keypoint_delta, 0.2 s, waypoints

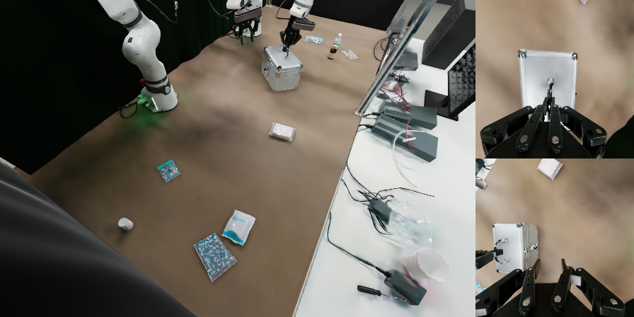R 54 494 1082, 17 98 5, -94 18 -28, 50. L 281 572 1158, -21 98 -6, -94 -21 -27, 12. Camera 768, 1 82 57, 100 -1 0

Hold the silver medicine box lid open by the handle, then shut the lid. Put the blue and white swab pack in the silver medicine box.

R502501501496501499504499502 L506498502514503506492497501
